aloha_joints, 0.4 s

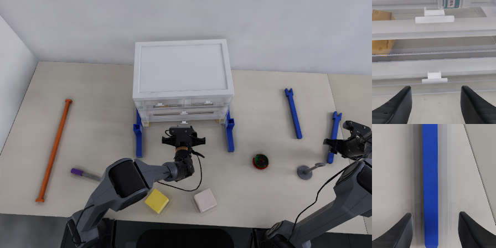R joints -50 121 -80 8 44 -29, 327 -581 45, 19 -7 -98, -33 -94 1, 44. L joints -59 126 -61 -77 -49 34, 386 19 56, 87 2 -49, 3 -100 1, 47. Camera 10 -6 937, 41 2 -91, 5 -100 0
[-1.029, 2.203, -1.069, -1.343, -0.847, 0.587, 0.47, -0.880, 2.106, -1.394, 0.136, 0.773, -0.510, 0.45]

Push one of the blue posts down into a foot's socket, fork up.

[-1.029, 2.203, -1.069, -1.343, -0.847, 0.587, 0.49, -0.868, 2.184, -1.382, 0.160, 0.675, -0.528, 0.45]
